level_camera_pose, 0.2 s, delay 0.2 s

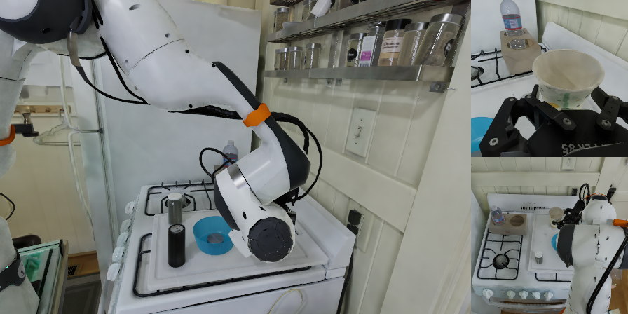R 112 363 618, 14 38 91, 99 2 -15, 87. Camera 498, 2 32 95, 100 -6 0
R528591404514538591599502485087

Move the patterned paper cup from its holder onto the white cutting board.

R528590405515535593599501484087
